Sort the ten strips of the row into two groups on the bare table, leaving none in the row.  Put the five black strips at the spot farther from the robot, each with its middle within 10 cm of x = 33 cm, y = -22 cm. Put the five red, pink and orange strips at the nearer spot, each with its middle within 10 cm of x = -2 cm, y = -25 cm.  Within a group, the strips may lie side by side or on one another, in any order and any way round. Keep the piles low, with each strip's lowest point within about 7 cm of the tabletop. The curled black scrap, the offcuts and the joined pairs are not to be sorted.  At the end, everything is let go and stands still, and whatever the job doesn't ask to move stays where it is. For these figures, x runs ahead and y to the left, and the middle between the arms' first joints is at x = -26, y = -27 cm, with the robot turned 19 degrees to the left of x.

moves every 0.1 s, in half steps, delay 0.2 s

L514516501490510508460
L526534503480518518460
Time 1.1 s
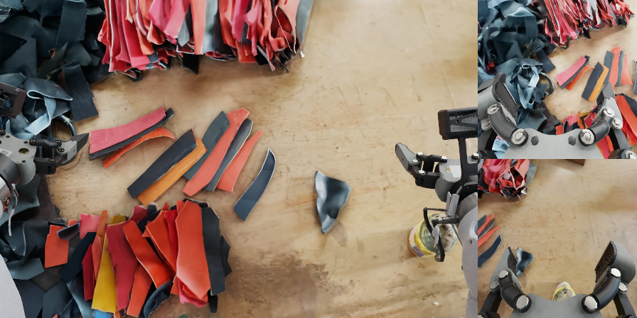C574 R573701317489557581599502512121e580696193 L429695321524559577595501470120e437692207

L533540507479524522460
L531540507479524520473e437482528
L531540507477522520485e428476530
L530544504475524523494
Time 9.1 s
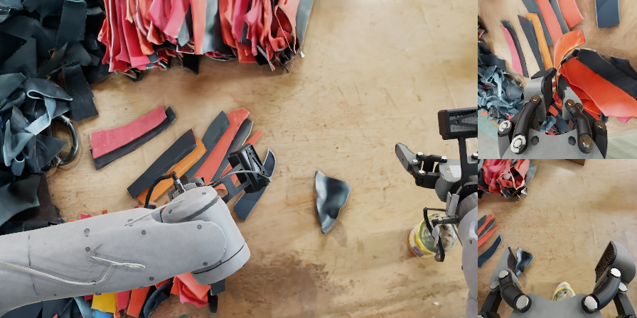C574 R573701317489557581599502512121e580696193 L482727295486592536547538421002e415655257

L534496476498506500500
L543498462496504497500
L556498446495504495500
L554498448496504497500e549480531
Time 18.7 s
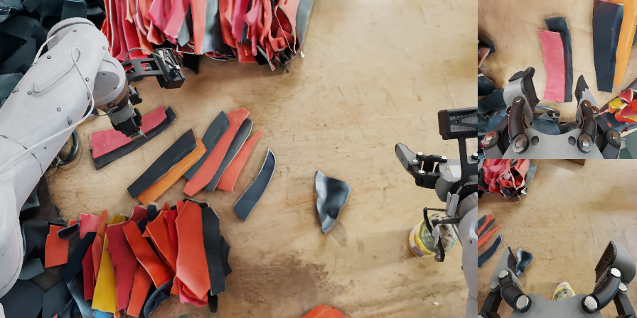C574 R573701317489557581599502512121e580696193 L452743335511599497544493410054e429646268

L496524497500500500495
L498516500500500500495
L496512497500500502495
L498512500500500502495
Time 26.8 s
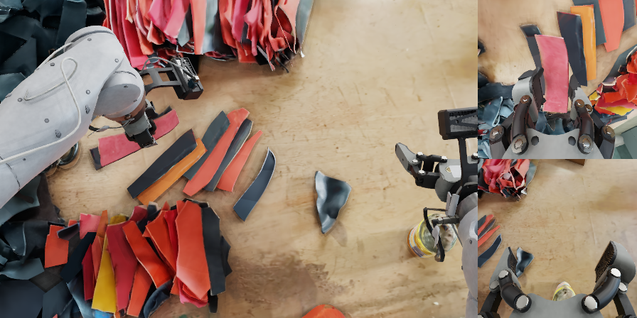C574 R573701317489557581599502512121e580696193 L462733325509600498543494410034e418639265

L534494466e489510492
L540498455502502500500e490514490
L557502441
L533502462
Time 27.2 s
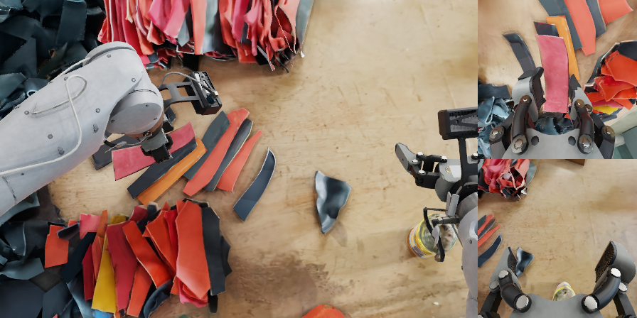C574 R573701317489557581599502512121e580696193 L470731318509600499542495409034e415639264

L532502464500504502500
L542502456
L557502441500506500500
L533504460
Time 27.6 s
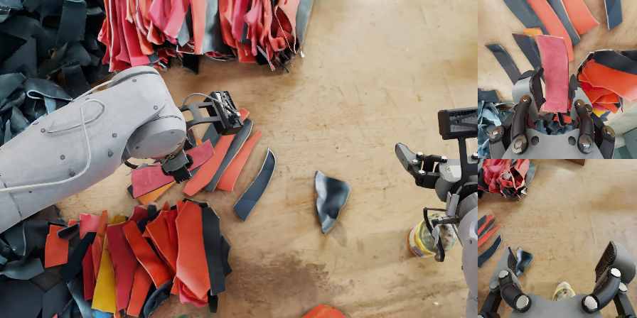C574 R573701317489557581599502512121e580696193 L478730310509600500541496409034e415640264

L533504460
L540504453500502502500
L556504438500506502500
L533504460
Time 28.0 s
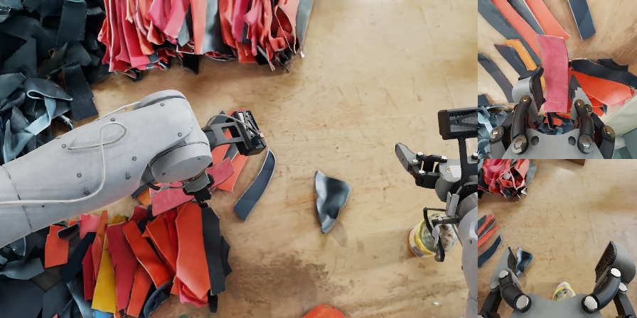C574 R573701317489557581599502512121e580696193 L486730302509600500540496408034e416641264

L533504460
L540504453500504500500
L556502438500508500500
L533502460
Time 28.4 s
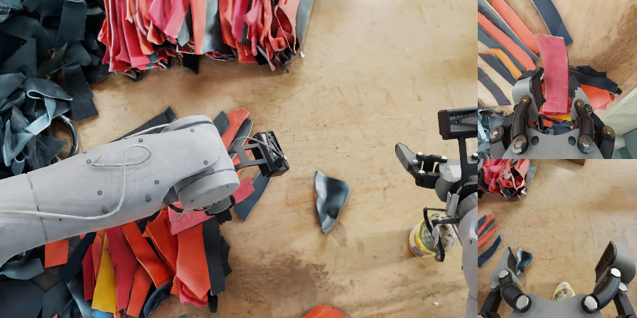C574 R573701317489557581599502512121e580696193 L494730294509600500538497408034e420643265

L535504460
L542504454
L556502438500506502500
L533502462e526496512
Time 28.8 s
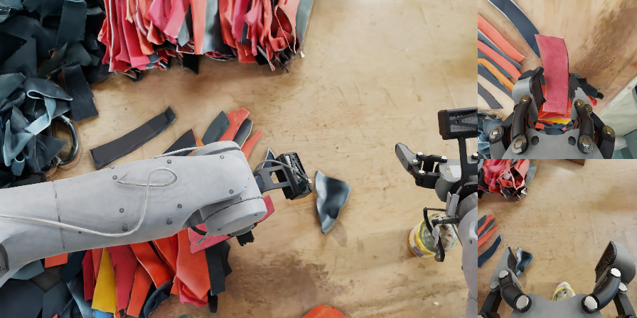C574 R573701317489557581599502512121e580696193 L503730286508600501537498407034e424644267

L533506462e527496510
L540506457502504500500
L553506442500506500500
L533506460
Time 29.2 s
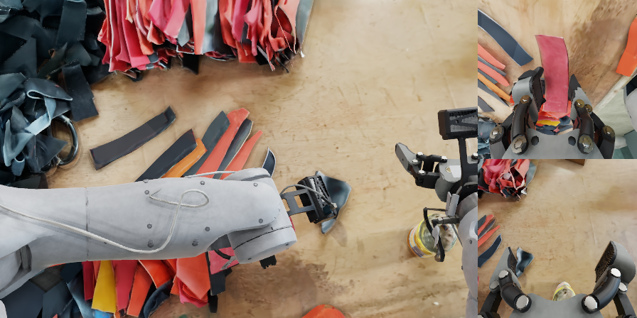C574 R573701317489557581599502512121e580696193 L511731278507600501535499406034e431645268

L528524465
L532540464500504502500e541516500
L536546456e547518500
L519532475
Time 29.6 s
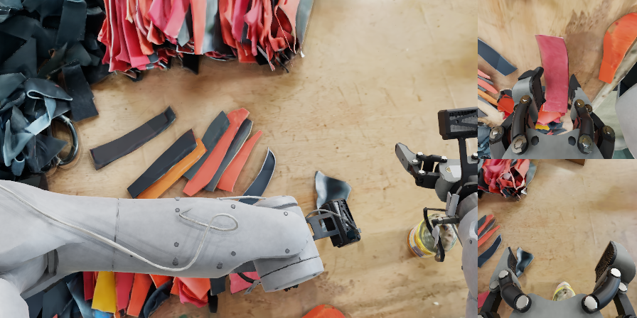C574 R573701317489557581599502512121e580696193 L519734270508600501533498406034e438648269

L507534487
L501538496
L499538494
L501532496
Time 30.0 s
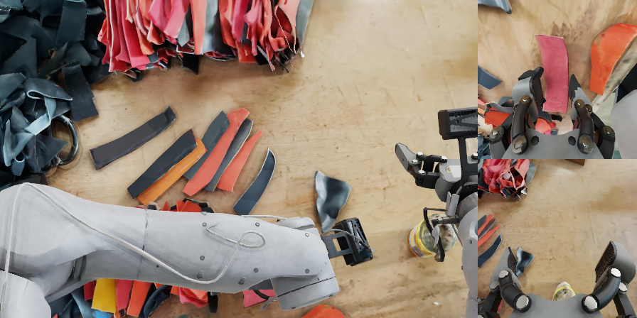C574 R573701317489557581599502512121e580696193 L522741266507600501532498405034e443651268

L501528496
L498522498
L498520498
L498518500
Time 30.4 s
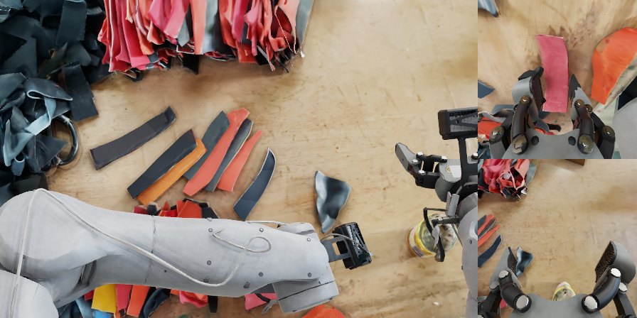C574 R573701317489557581599502512121e580696193 L522746266507600501532498405034e445654267

L498518498
L498518498
L498514498
L496508499502500500514
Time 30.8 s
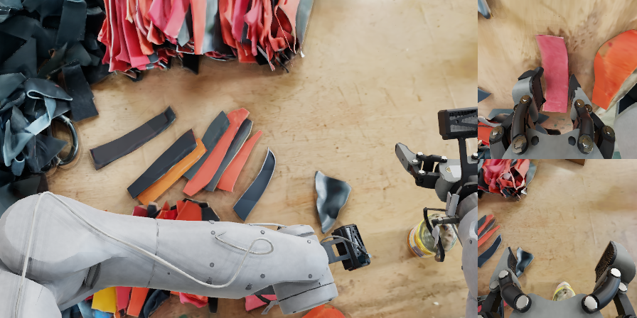C574 R573701317489557581599502512121e580696193 L523748265507600501532498405034e445655267

L498506500502500500514
L498504498500500500509
L496504497
L496504497
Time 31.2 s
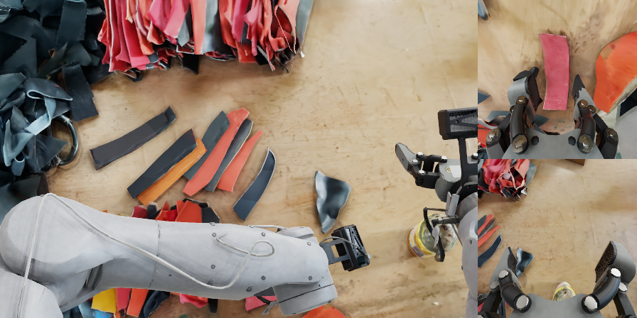C574 R573701317489557581599502512121e580696193 L523749266507600502532499405047e446655266

L498502500
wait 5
L495456503500498500500
L492414507502494498500
L477404530503492495514
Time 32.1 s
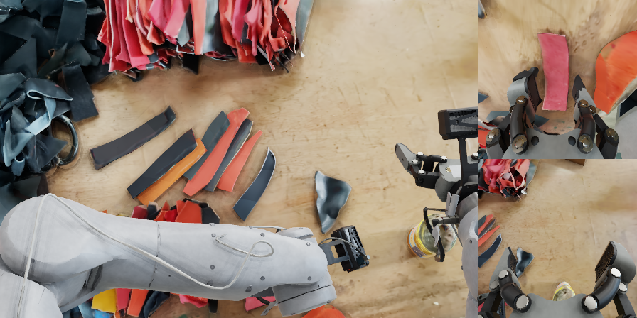C574 R573701317489557581599502512121e580696193 L521748265506600501533499406047e443654267

L456418546503492495514
L441452555502492498509
L446478552502494498500
L445492550500494498500
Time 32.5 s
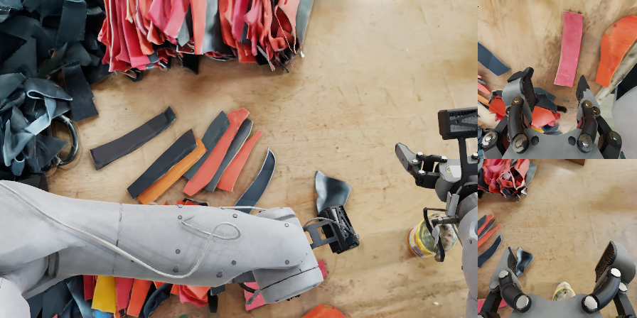C574 R573701317489557581599502512121e580696193 L514732273509600503538500408060e434647269

L445494550500494498500
L447494550502494498500
L446496552502494498500
L466498534
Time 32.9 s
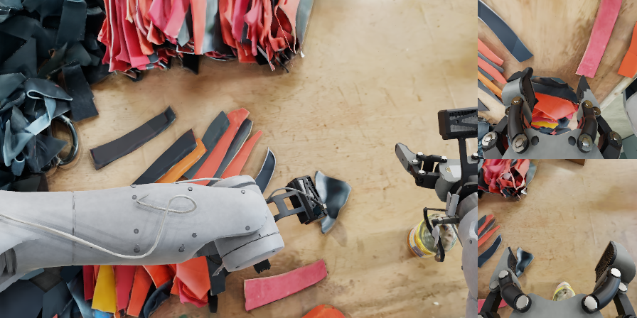C574 R573701317489557581599502512121e580696193 L503732282510599504541500409060e424643267

L464498537502494498500
L456498544
L441498555502492498500
L443498556502492498500e465500480
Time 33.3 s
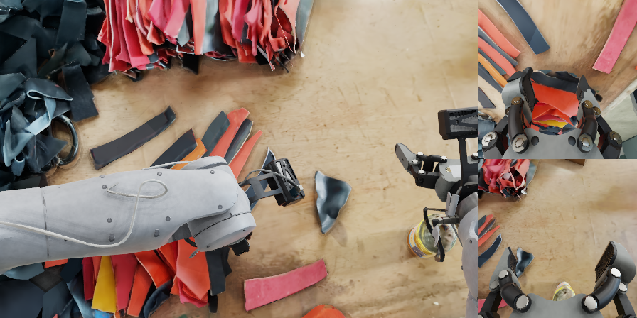C574 R573701317489557581599502512121e580696193 L495732289511599505542500409060e418641265

L441498555500492498500e469504481
L442500553500492500500
L464500535500494500500
L464500533502494498500
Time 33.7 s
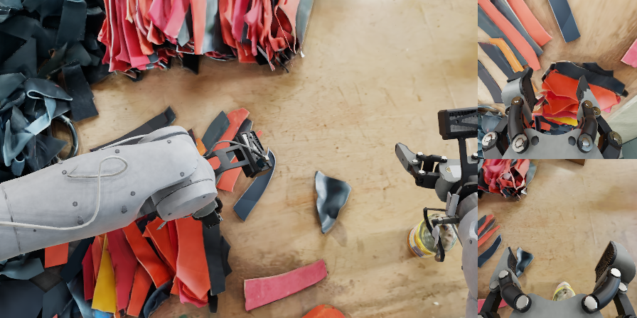C574 R573701317489557581599502512121e580696193 L483732299512599506546500411060e412641261

L454500543
L439502555502492500500
L441502557502492498500
L443504556502492498500
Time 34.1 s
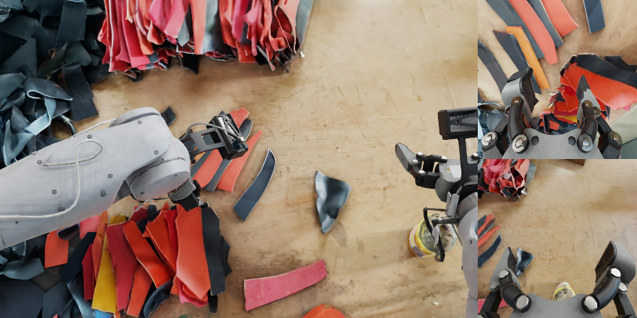C574 R573701317489557581599502512121e580696193 L475732306512599507548500412060e409640260

L441506555502492498500e492510490
L443508556500494498500e495514493
L440514553500492498500
L445514548502492500500
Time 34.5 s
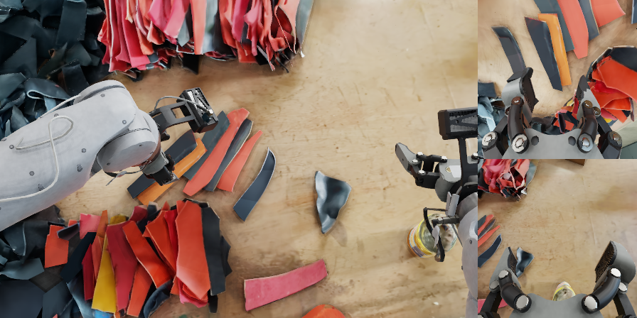C574 R573701317489557581599502512121e580696193 L464734317514599508550500414060e407640259

L467508532
L474506525500496500500
L476508526
L472508525502496498500
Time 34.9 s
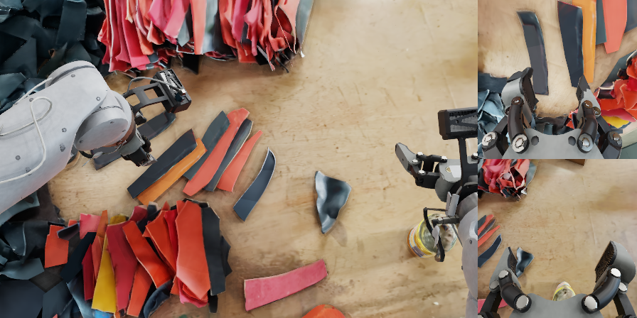C574 R573701317489557581599502512121e580696193 L456736324513599509553500415060e408641258

L479506520
L483506515
L485504515500496500500
L489504512
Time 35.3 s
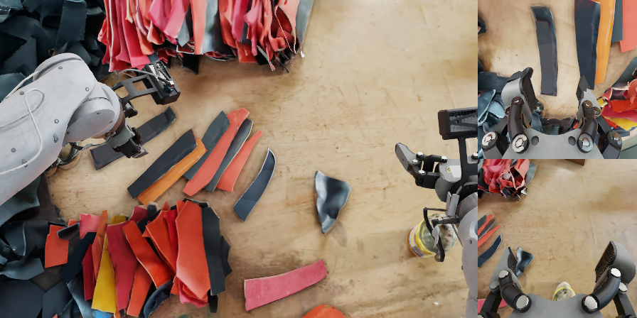C574 R573701317489557581599502512121e580696193 L452737327514599510554501416060e409642259

L489502512
L492502511
L489502512
L492502509
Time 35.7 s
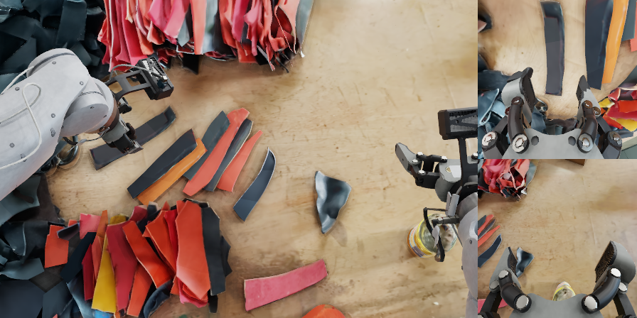C574 R573701317489557581599502512121e580696193 L450738329514599509555500416060e409642259

L495502505
hold
hold
hold
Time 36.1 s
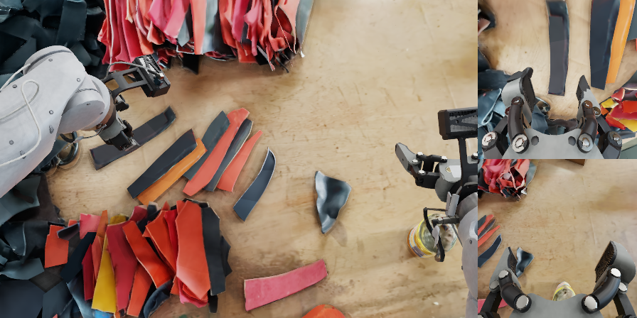C574 R573701317489557581599502512121e580696193 L449738330514599510555500417060e412643261

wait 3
L504512499496500507495
L507526497491502514495
L511534496488504516495
L507534495488504516495
L503534496494502511495
L500536498499500504495
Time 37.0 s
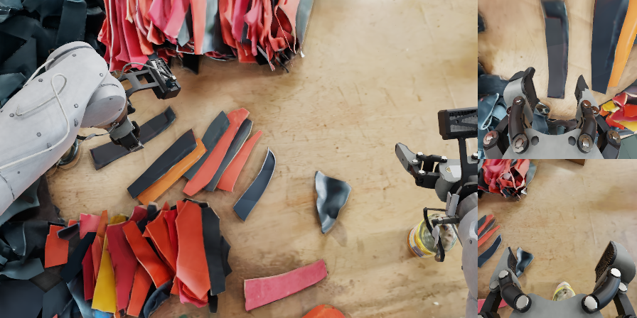C574 R573701317489557581599502512121e580696193 L450744330504600503553500415054e418645263

L496530497500500502495
L497522495498500502495
L500516498500500500495
L496514499500500500495
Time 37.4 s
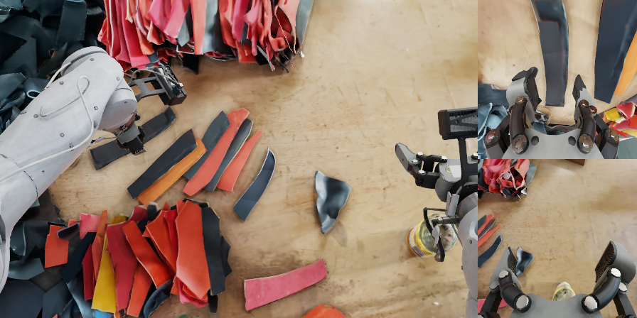C574 R573701317489557581599502512121e580696193 L451749330502600502553500415047e423648265

L496508499500500502495
L498504500500500502495
L499504496500500500495
L497504495500500500495
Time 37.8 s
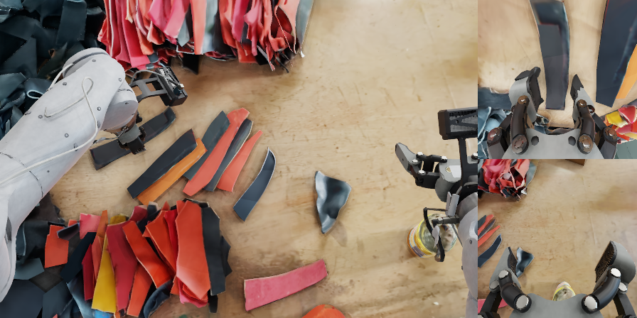C574 R573701317489557581599502512121e580696193 L451750330502600502553501415041e424649265

L497506495500500502495
L497506495498500502495
L497504495498500502495
L497504495500500500495
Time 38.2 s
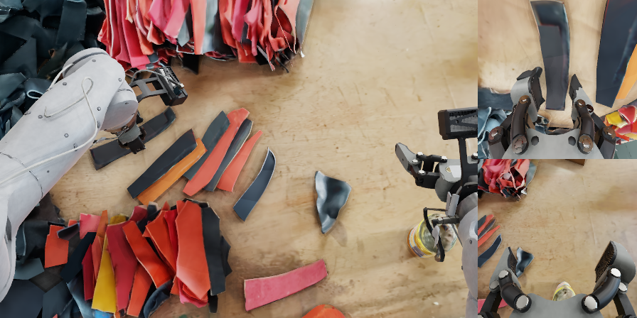C574 R573701317489557581599502512121e580696193 L451750330502600502553501415036e424649265

L497504495500500500495
L497506495500500500495
L497506495500500502495
L497504495500500502495
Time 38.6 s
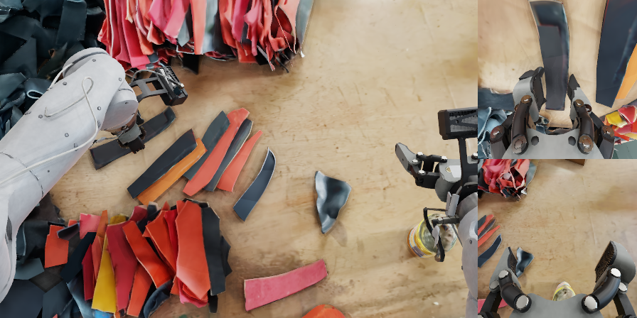C574 R573701317489557581599502512121e580696193 L451750330503600502553501415031e425649265

L497504495500500502495
L497496495498500502508
L497486495
L500456498
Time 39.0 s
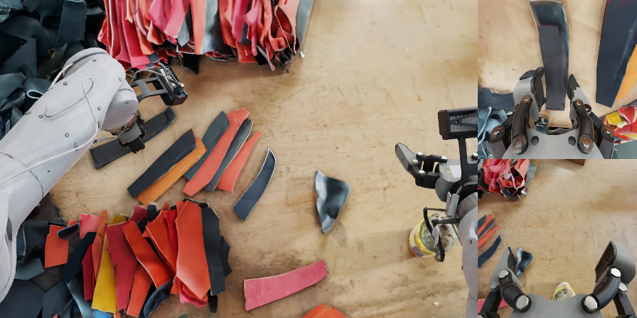C574 R573701317489557581599502512121e580696193 L451750330502600502553501415031e424648265

L504428503
L507444506e469482493
L505476505e485498493
L506498499
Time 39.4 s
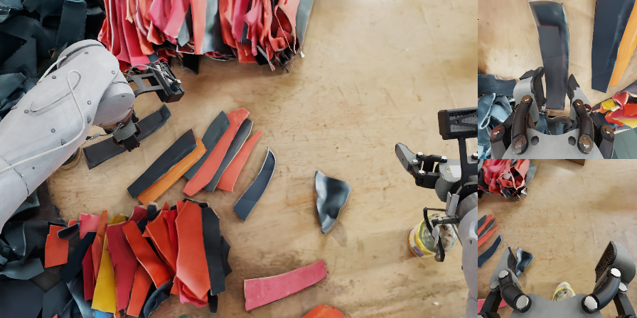C574 R573701317489557581599502512121e580696193 L450741330501600501553501415031e420645265

L504500499
hold
hold
L528484502505500495500
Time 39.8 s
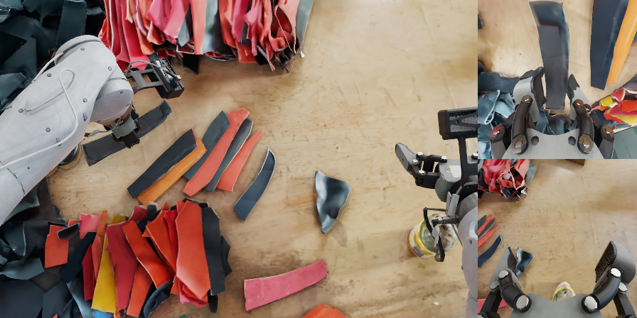C574 R573701317489557581599502512121e580696193 L450741330502600501553500415031e419645264

L554470503508498491500
L569464504507498487500
L571470505507498487500
L573478505508496489500
L577482504508496489500
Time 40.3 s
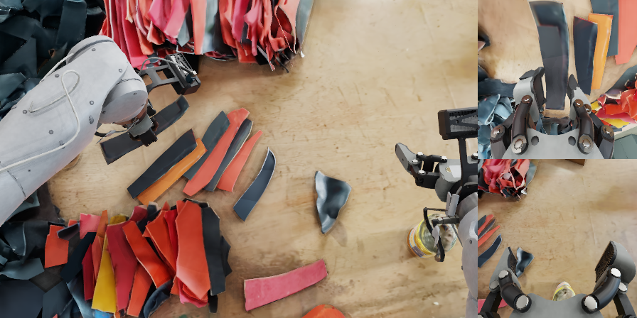C574 R573701317489557581599502512121e580696193 L461736330508599506555501417031e419644264

L581488503507498487500
L579494502507498487500e520522500
L580500500506498489500e523526499
L580500498506498489500
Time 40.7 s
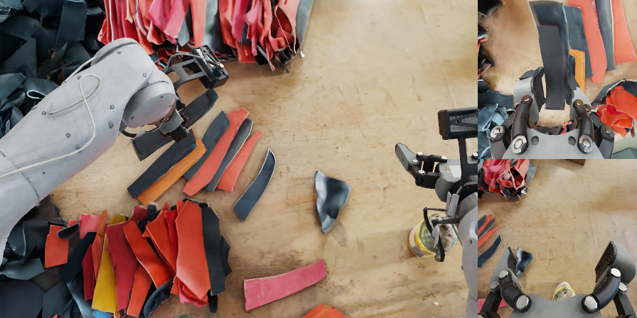C574 R573701317489557581599502512121e580696193 L476733332515598513558502419031e422646265

L580500500508498489500
L579500502508498489500
L551500499504500493500
L549498500504498493500
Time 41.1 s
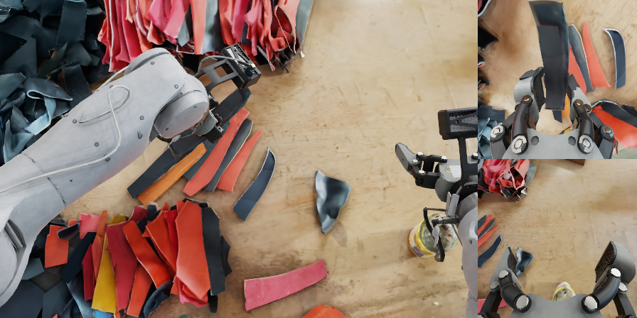C574 R573701317489557581599502512121e580696193 L491733332521596518560502420031e426649265

L558500504506496491500
L577500504506498489500
L573502505506496489500
L571500505506496489500e540524496
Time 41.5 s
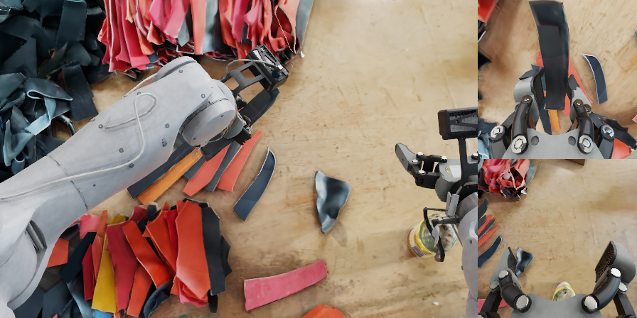C574 R573701317489557581599502512121e580696193 L504733333527594522561501421031e432652266

L571502503506496491500e542526495
L573502503506494489500
L574502505506496489500
L571502505506496491500
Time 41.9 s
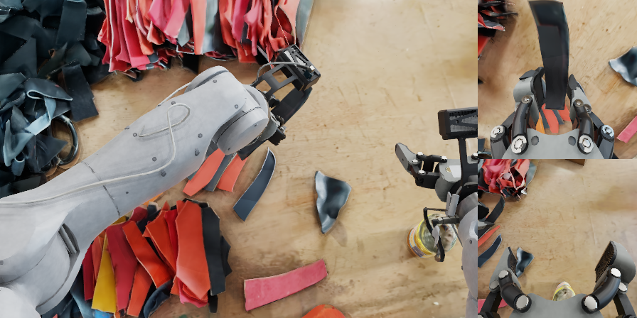C574 R573701317489557581599502512121e580696193 L519733333533590528563501422031e440656266

L570508507508494491500
L570514507508496489500
L562518505506496491500
L538514504503496495500
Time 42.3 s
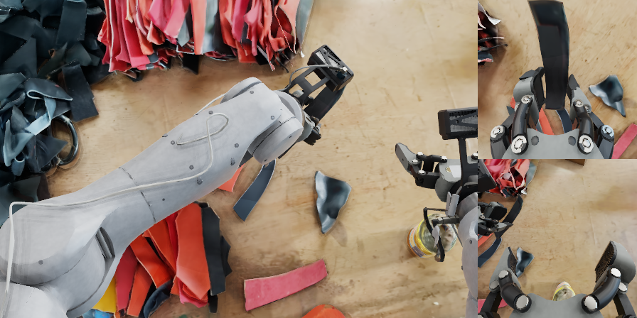C574 R573701317489557581599502512121e580696193 L534734335539585534565500424031e450658265

L523522505
L516528510
L517528508500498498500
L513524507
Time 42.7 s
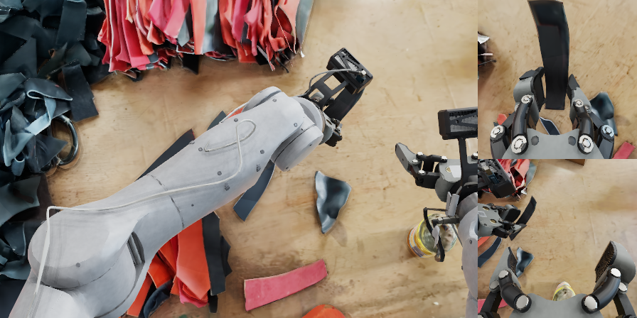C574 R573701317489557581599502512121e580696193 L541737336541584536566499425031e458659264

L505522505
L505518505
L505514503
L505514503
